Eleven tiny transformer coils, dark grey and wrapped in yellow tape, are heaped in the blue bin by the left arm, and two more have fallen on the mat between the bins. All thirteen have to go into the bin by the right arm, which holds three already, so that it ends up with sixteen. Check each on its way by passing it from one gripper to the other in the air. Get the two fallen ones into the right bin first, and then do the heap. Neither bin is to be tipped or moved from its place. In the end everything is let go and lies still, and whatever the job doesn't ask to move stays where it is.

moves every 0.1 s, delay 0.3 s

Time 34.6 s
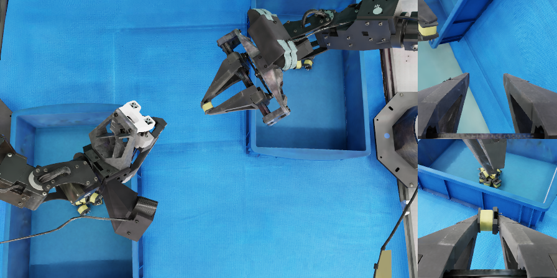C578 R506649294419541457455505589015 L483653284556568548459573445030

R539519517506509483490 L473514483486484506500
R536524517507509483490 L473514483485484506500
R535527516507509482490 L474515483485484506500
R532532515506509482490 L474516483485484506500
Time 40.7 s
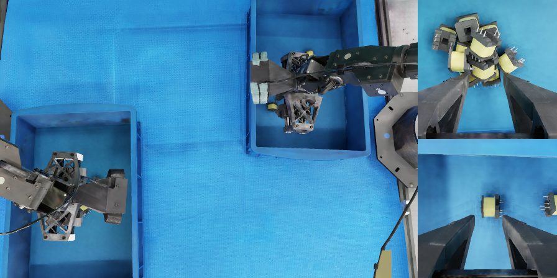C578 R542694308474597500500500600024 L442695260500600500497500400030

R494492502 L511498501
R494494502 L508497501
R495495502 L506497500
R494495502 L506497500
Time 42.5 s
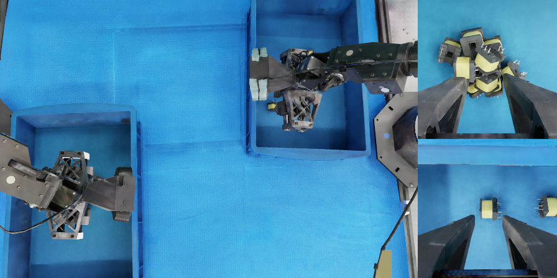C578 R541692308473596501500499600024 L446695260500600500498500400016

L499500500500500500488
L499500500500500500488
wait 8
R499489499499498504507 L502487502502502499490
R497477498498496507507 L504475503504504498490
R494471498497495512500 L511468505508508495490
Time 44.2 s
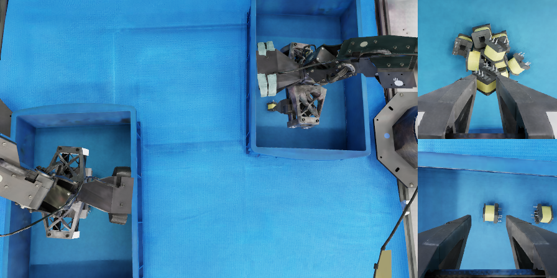C578 R538682308460592496492501600030 L448686263504600508490508401013

R487483493494495514500 L527476513515515490490
R486484493494495514500 L529477513515515490490
R485484492494495514500 L529479513515515491490
R483485491493494514500 L530479513515515491490
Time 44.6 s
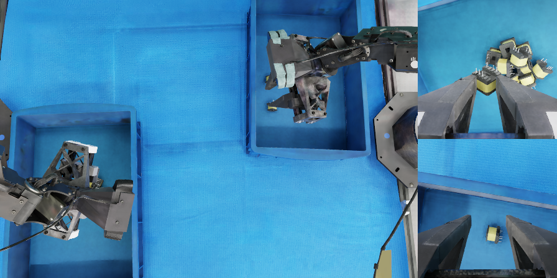C578 R533674306445583487482503598030 L455678267517596523476527407013

R482486491493494514500 L530480514515516491490
R480486492493494514500 L531482514515516491490
R479486493493495514500 L532482514515515491490
R478485492493495515500 L532483515515515491490
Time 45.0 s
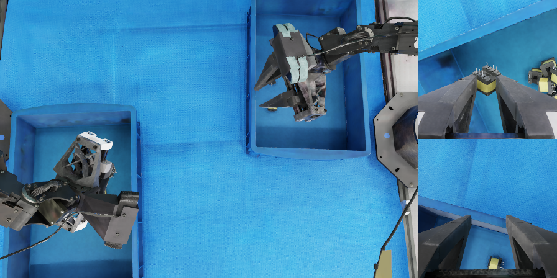C578 R527669303433571478472504596030 L464671273532588535464546419013

R477485493493494515500 L532484517515514491490
R477486492493494515500 L532486518516514491490
R476484493494494515500 L531487518516514492490
R477483493494493515500 L529489518516514493490
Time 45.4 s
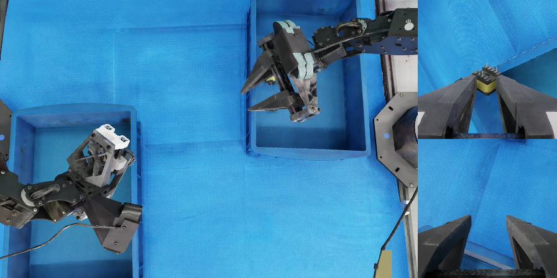C578 R520664300424557468463504593030 L474665277549577542456563435013

R477483493494493515500 L529488518516514493490
R478482492493493516500 L528488518517514493490
R480482494493494515500 L527489518516514493490
R487487496495496510500 L518493513511509495490
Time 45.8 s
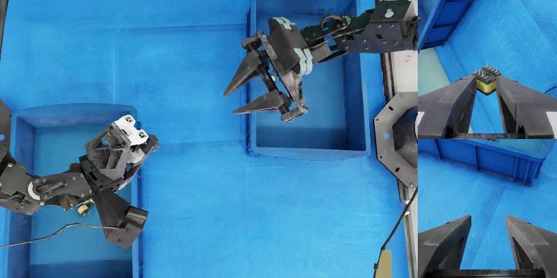C578 R511658297419539457453501588030 L486658283566561544455579459013

R486477496497497507500 L521485515506504498490
R483466494498498505500 L528473518504502499490
R488472494498498503500 L524476515
R494483494499498502500 L513488510
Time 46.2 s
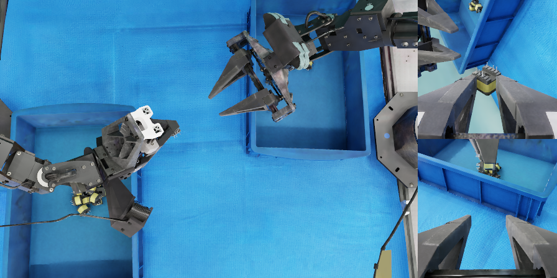C578 R506654296417528452450499586030 L492654287574552543455586473013

R498492496 L506497502
R499493496 L504499500
R500494497 L504499499
R500494497 L504499499
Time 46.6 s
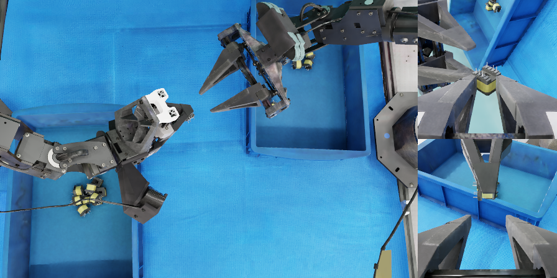C578 R503648295417527451449499586030 L497649291575551544456586475013

R500495497 L503500500
R500495498
R500497498
R500498499
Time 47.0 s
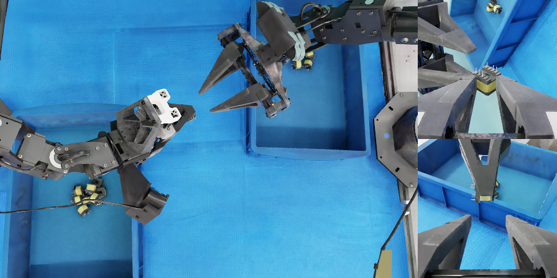C578 R503648294417526450448499586030 L498649291575550543456586475013

hold
hold
hold
R496503496
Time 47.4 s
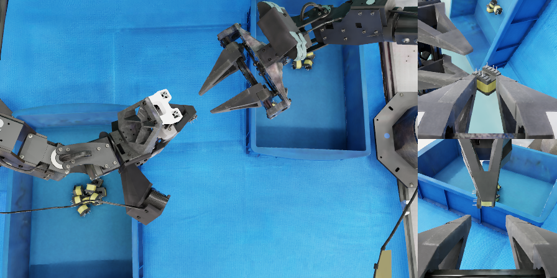C578 R503647294417526450448499585030 L498649291575550543456586475013

R492505493
R491507491
R493508495
R494508497
R494508498
R493508497
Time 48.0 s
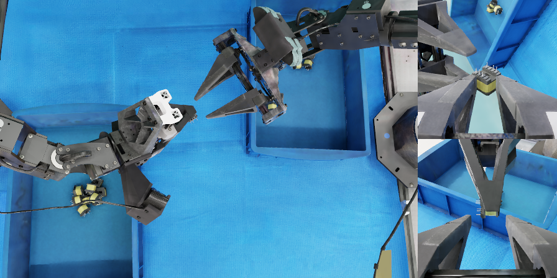C578 R501647291417525449448500585030 L498649291575550543456586475013

R492508496
R492508497
R495507498
R497506500
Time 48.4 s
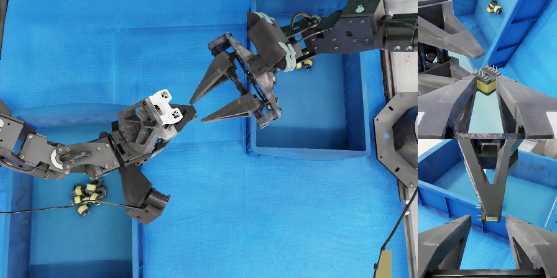C578 R499648290417525450448500585030 L498649291575550543456586475013

R498505501
R499506501
R499506501
R500505501
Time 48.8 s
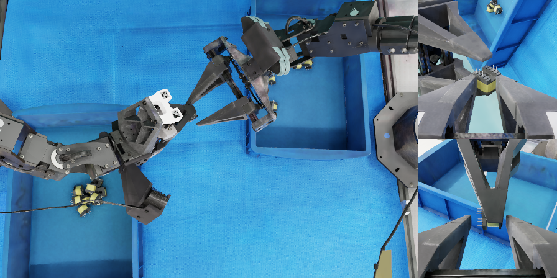C578 R498648289417524450448500585030 L498649291575550544456586475013

R500503501
hold
hold
R500500500501500501470
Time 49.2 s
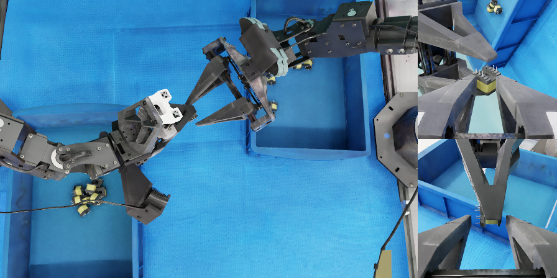C578 R497649289417525450448500585030 L498649291575550544456586475013

R500500500500500500470
R500501500500500500483
R501500500500500500486
R501500500500500500486
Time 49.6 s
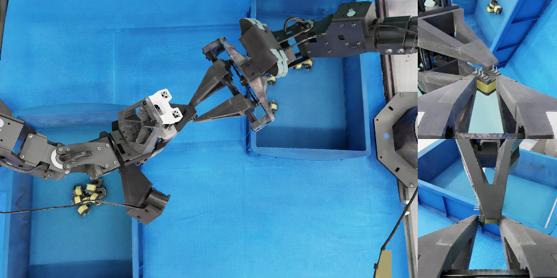C578 R497649290417525450448499585015 L498649291575550543456586475013

R501500499500500500486
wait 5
L500500500500500500518
L500499500500500500518
L500499500500500500513
hold
hold
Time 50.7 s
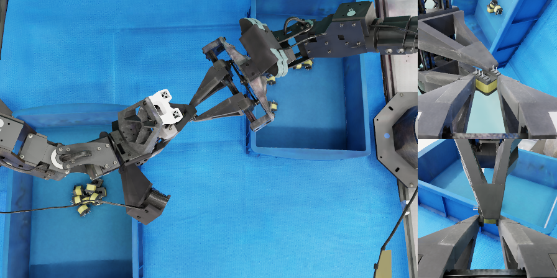C578 R497649290417525450448499585014 L498649291575550544456586475029

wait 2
L488501491497499504500
L475503483494498508500
L478500483494499506500
R511501510501503495490 L478503481493500507500
R523502520502506490490 L477509484493499509500
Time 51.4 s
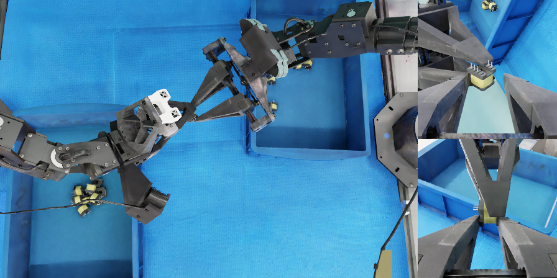C578 R497650289417525450448499585014 L495650290571555544453583472030

R527503525503508489490 L476511485493498510500
R528507530504509488490 L476512483493499510500
R529511530504508486490 L475513482492499511500
R527512529504508487490 L477512483492499509500
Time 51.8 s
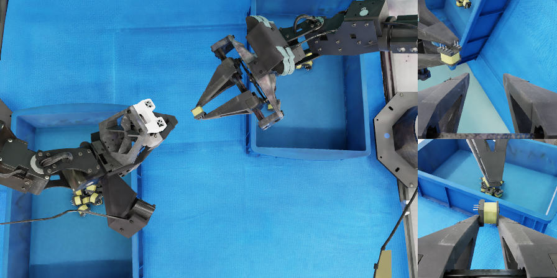C578 R503650293417533454452501588014 L488652284564565540446576464030

R527514530504508487490 L477513483492498510500
R529517530504508487490 L475516482492499511500
R527516529504508487490 L477515483493499510500
R527519529504508487490 L477514483493499510500
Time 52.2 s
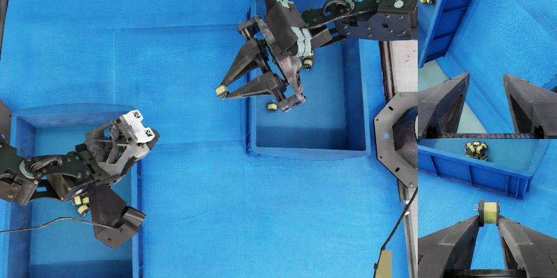C578 R514653303420549464462504592014 L480656279553577535437563455030

R527521529504508486490 L475516484493499511500
R525521528503508487490 L477515485493499510500
R525523528504509487490 L476517484493499511500
R525526528504509486490 L475517484492499511500
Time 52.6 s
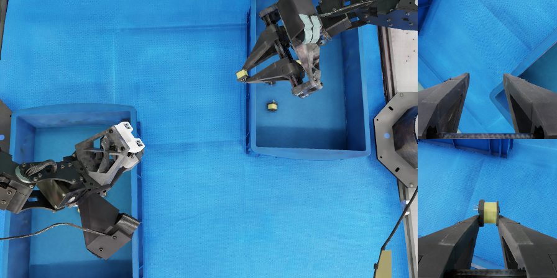C578 R522658311425560472469505595014 L473661274544585529432553448030

R523525526504508487490 L477517485493499511500
R523528525503508487490 L477518485493499511500
R523532524503509486490 L475520484492499512500
R521533522503508486490 L476521485493500511500
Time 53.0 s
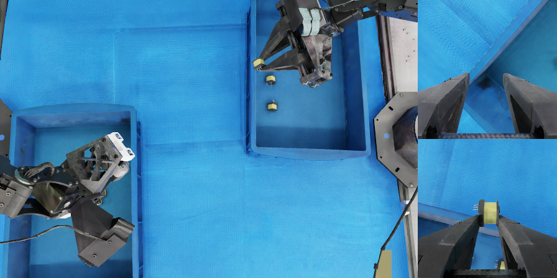C578 R531665320434573483480504598014 L466666269532593521428538441030

R518537520503508486490 L476522485493500512500
R517541519503509485490 L476523484493500513500
R516539517503509486490 L477522485493499512500
R512541513503507488490 L476523486494499512500
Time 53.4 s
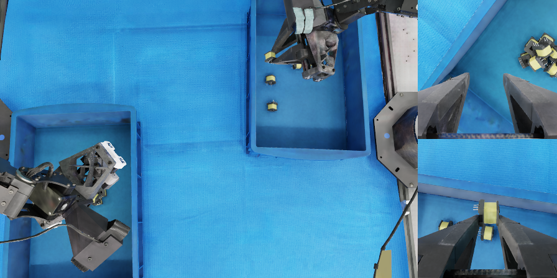C578 R537674326443582491488503599014 L460670264522597513426525437030

R508542508502505490490 L477522487494499511500
R506540506502504491490 L479521488494500511500
R505531503501503493490 L483517491495500508500
R504522502501501495490 L484518492497500506500
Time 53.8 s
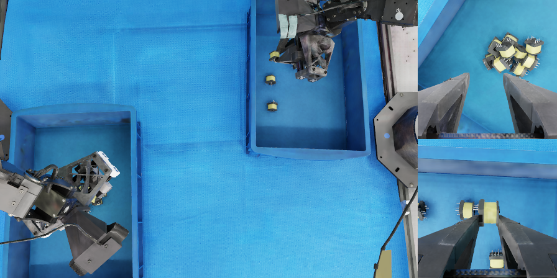C578 R541686331454589499498500600014 L453676260509599505426510434030

R503517501 L486518493499501504500
R503515501 L486518494500501504500
R502512500 L487516494500501503500
R501511500 L488514495
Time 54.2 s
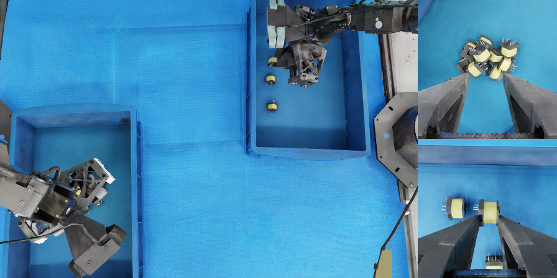C578 R542693332459591501501499600014 L450681257503600500426503433030

R501510500 L489513496
R502511500 L489513496500500503500
R502510500 L489513496499500503500
R502510500 L489512496
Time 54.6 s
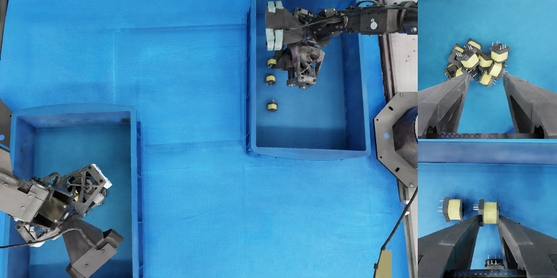C578 R542696332459591501501499600014 L448684255502600500425502433030

R502508499 L491509498
R502507500 L492507499
R502506500 L493506499
R502506500 L493506499
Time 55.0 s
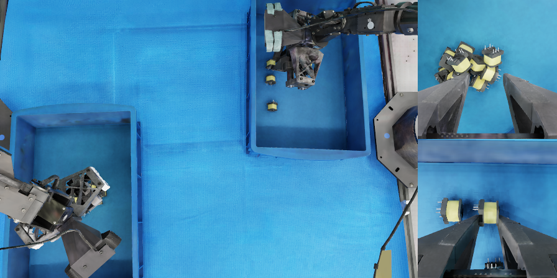C578 R542697332459591501501499600014 L446686254502600499426500433030

R503506499 L495504499
R503505500 L497503500
R502504500
R501503500
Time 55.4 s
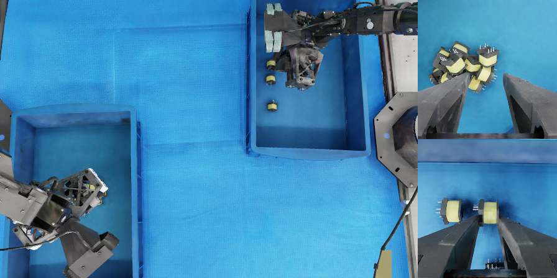C578 R542698332459591501501499600014 L445687254500600499425500433030

hold
hold
hold
hold
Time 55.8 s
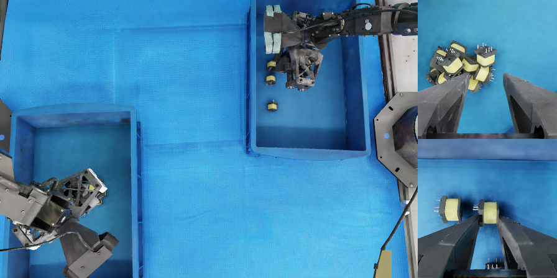C578 R542698332460592501500499600014 L445688254500600499425499433030

R500500500500501501514 L501501498500500500495
R500500500500501501510 L503503495500500500495
R500500500500500500507 L504504494
L507503493
R500498501 L507503494
R499496500 L506504496
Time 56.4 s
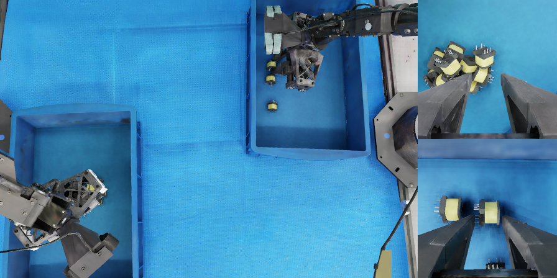C578 R542699332460592501500499600024 L444690253498600500425499433025

R499493501 L505505497
R498492501 L504506498
R497490502 L503506498
R497490502 L502507499
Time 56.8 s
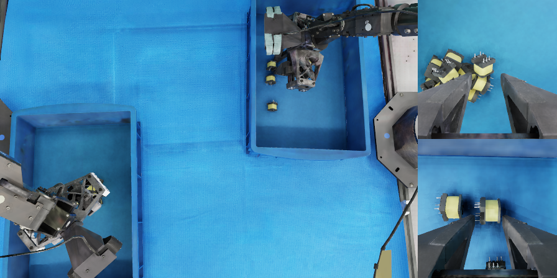C578 R543699331461592501500499600024 L445691253499600500425499433025

R496489503 L501508500
R496489503 L501508500
R495488503 L500508500
R495488503 L500508500
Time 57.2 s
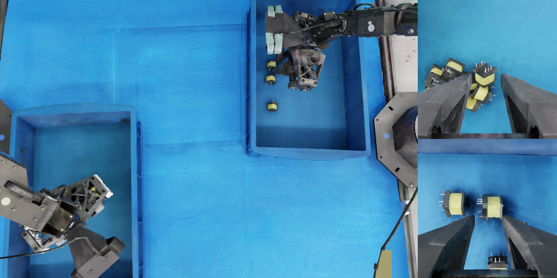C578 R544697331461592500500500600024 L446694252500600499426499433025

R495488504 L500508500
R494488504 L500508500
R494487504 L498505503
R494486504 L496502505
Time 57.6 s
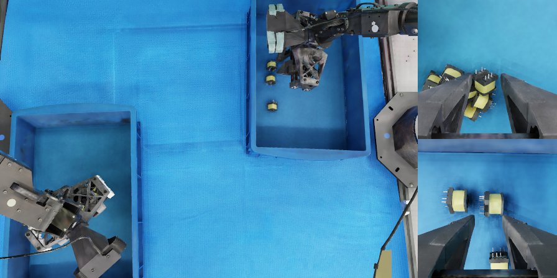C578 R544695331462592500500500600024 L446697252500600499426499433025

R494486504 L495501506
R494489504 L498499504
R494491504 L498499503
R494493504 L499498503
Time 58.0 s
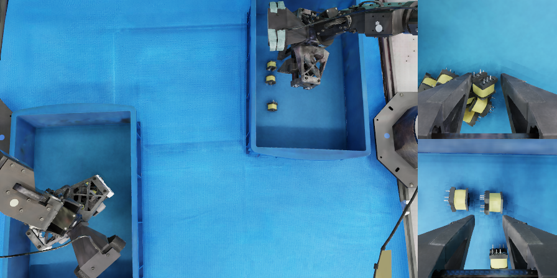C578 R544693331462592500500500600024 L445698253500600499426499433025

R495494504 L498499503
R496495503 L498499503
R498497502 L499499504
R498498501 L501498502
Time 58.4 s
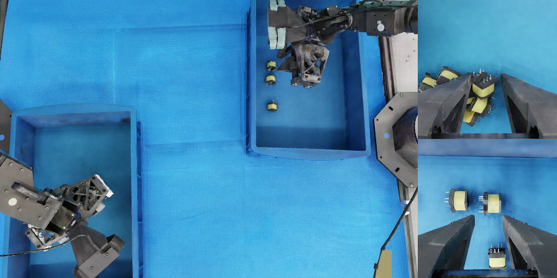C578 R543692331461592501500499600024 L445699253500600499426499433025

L501497501
L502498500
L502498499
hold
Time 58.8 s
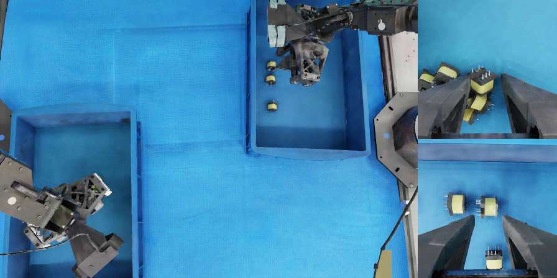C578 R542691332460592501500499600024 L444698254499600500426499433025

hold
L501499500500500500475
L501500500500500500475
L501500500500500500487
L501500499500500500487
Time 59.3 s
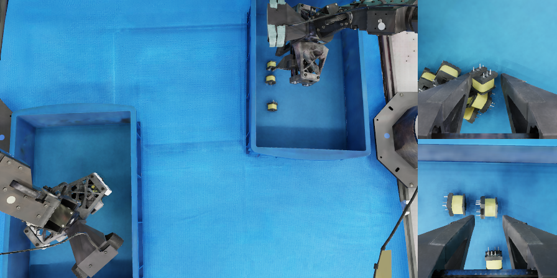C578 R542691332460592501500499600024 L444698254499600500426499433014

L501500499500500500487
R497484497498498505507 L504485501501501498490
R493467493497495510507 L508471504503501495490
R486460488497492515500 L517460509507502489490
R482463485496492517500 L524458513510503484490
R479471483495492517500 L528463515511504483490
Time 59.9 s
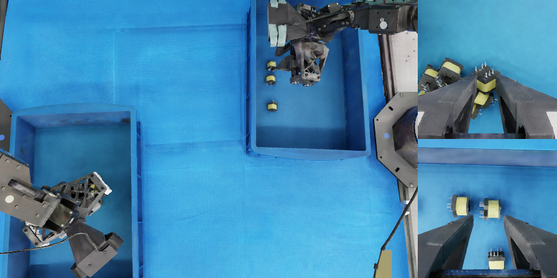C578 R540685329453588497495501600030 L446692255503600502425504434014

R478476482495493516500 L529468515511504483490
R482482485496495512500 L524477512509503487490
R481484483496494512500 L526478513509503487490
R478485480496492513500 L529477515509504486490
